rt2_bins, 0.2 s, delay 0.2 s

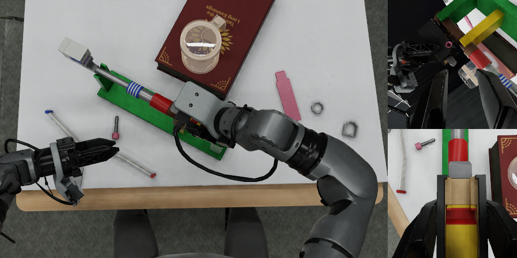R 296 -18 167, 31 50 -81, 86 -51 1, 40. L 245 136 156, 23 -93 -28, 49 36 -79, 28. Camera 125 -11 952, 18 -1 -98, -4 -100 0

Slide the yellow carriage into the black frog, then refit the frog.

0 128 128 124 128 128 128 255 128 128 128 128 128 128 171
